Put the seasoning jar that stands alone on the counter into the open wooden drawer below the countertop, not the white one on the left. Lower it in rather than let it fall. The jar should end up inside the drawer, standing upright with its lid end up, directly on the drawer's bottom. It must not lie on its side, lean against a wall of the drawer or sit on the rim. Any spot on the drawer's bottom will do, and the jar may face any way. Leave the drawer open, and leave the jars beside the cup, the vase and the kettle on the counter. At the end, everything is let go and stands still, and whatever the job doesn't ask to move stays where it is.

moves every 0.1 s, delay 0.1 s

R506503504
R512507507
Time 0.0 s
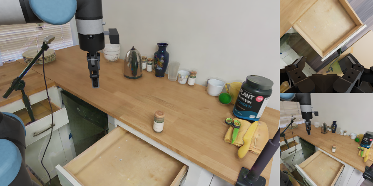C530 R465571389500600500521500402085

R528515516
R541523524
R556532533
R567540540
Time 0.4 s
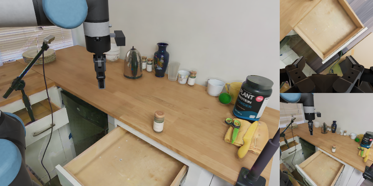C530 R469573392500600500521500402085

R574545544
R578549547
R579552547
R580555547
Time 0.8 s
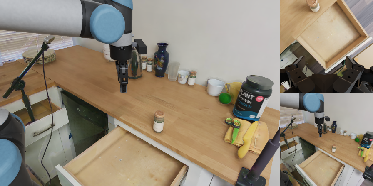C530 R488584403500600500521500402085

R579557547
R578559547
R574560544
R569560542
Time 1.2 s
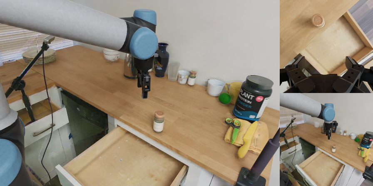C530 R507596414500600500521500402085

R560555536
R551551531
R539542523
R529534518
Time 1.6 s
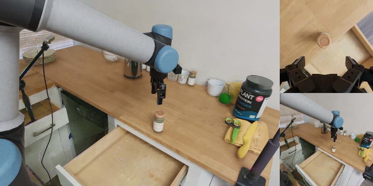C530 R522609423500600500521500402085

R519524512
R511515507
R505509504
R502505502
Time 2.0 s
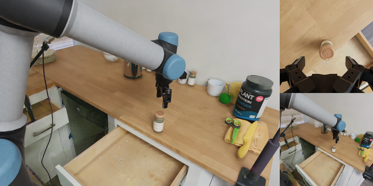C530 R528616427500600500521500402085

R500504501
R500503500
R499502500
hold
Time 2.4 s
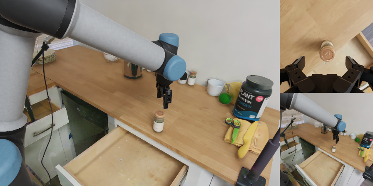C530 R528616427500600500521500402085

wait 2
R498509497
R497517493
R497531493
R498542493
R499549494
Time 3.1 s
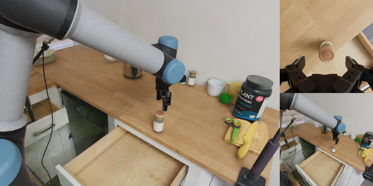C530 R528620426500600500521500402085

R499553495
R500550497
R500545497
R500536498
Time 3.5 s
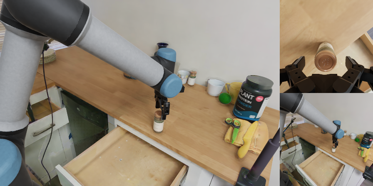C530 R527632425500600500521500402085

R500527498
R500518498
R500511498
R500506498
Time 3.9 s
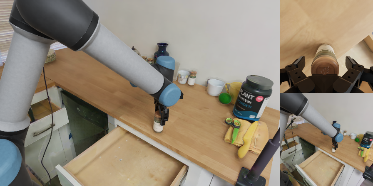C530 R527639425500600500521500402085

R500503498
R500502499
hold
hold
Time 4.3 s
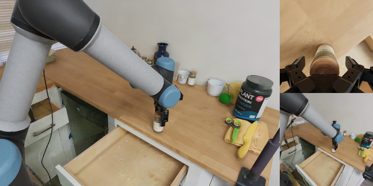C530 R527640425500600500521500402085

hold
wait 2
R500500500500500500460
R500500500500500500460
R500500500500500500460
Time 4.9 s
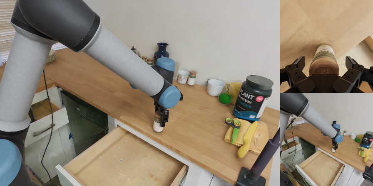C530 R527640425500600500521500402085

hold
R500500500500500500460
R500500500500500500460
R500500500500500500460
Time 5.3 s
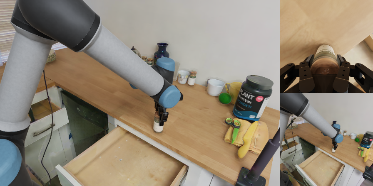C530 R527640425500600500521500402048

R500500500500500500460
R500500500500500500460
R499493499500500500460
R498485498
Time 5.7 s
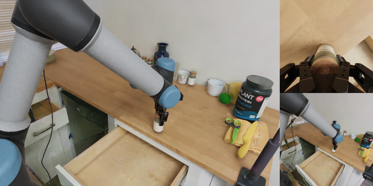C530 R527640425500600500521500402047

R490472487
R482460476
R467461456
R454466440
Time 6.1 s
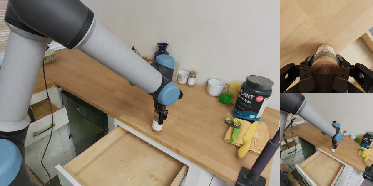C530 R525636422500600500521500402047

R445487428
R439507422
R442534426
R446554432
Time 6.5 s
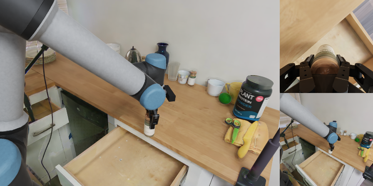C530 R513632406499600500521500402047

R456574445
R464587455
R474594468
R482598478
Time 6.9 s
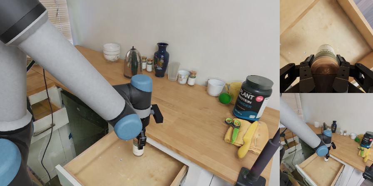C530 R502649392500600500521500402047

R488590486
R493582492
R496565496
R497551498
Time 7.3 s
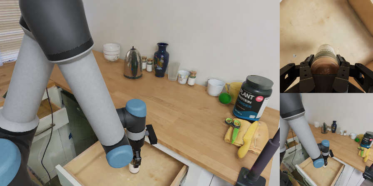C530 R499671388500600500521500402047

R499534499
R500520500
R501511500
R501505500
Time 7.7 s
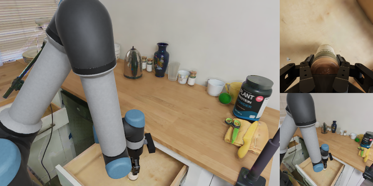C530 R498681387500600500521500402047

R502502500
hold
hold
hold
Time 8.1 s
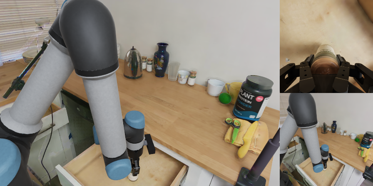C530 R498682387500600500521500402047

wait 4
R499506500
R499513500
R499519500
R500522500
R500521500
R500519500
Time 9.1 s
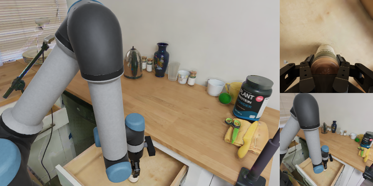C530 R498685387500600500521500402047

R500515500
R499511500
R499507500
R499504500
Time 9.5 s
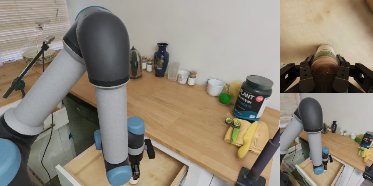C530 R498689387500600500521500402047

R499502500
hold
R500501500500500500539
R500500500500500500539
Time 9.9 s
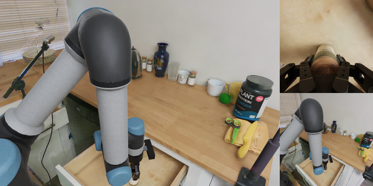C530 R498690387500600500521500402047

R500500500500500500539
R500499500500500500539
R500493500500500500538
R500486500500500500523
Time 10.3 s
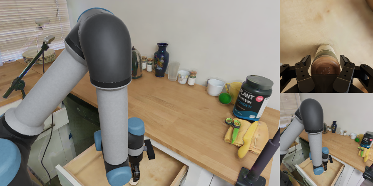C530 R498690387500600500521500402069

R500471500500500500509
R500457500
R500441500
R499429500
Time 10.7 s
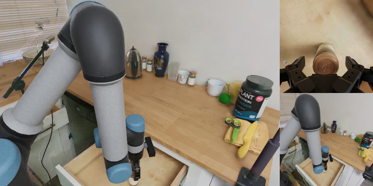C530 R499684387500600500521500402085

R499427500
R498428500
R498440500
R498451500
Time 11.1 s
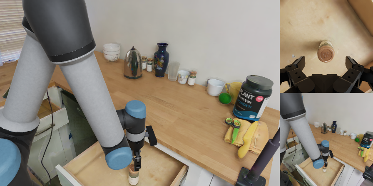C530 R499668387500600500521500402085

R498467500
R499479500
R500488500
R500493500
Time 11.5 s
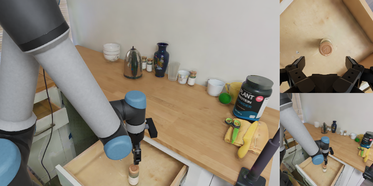C530 R498659387500600500521500402085

R500496500
hold
hold
hold
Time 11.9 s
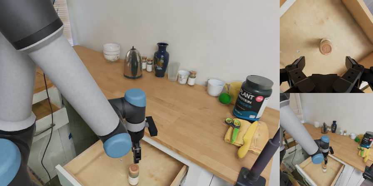C530 R498657387500600500521500402085

hold
hold
R500502500
R499502500
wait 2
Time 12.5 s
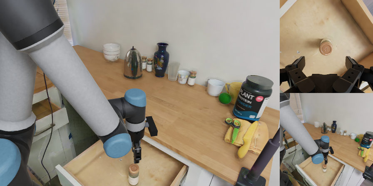C530 R499657387500600500521500402085

hold
hold
hold
hold
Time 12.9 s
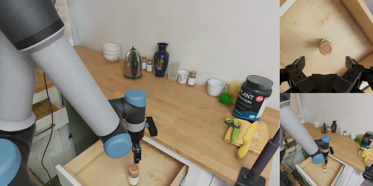C530 R498657387500600500521500402085

hold
hold
hold
hold
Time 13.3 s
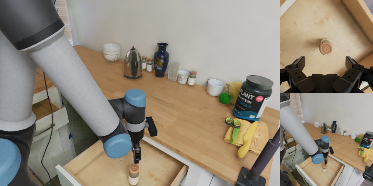C530 R498657387500600500521500402085

hold
hold
hold
hold
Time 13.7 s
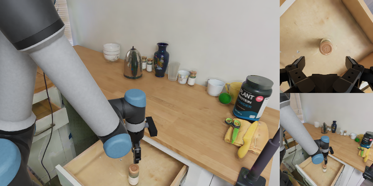C530 R498657387500600500521500402085

done
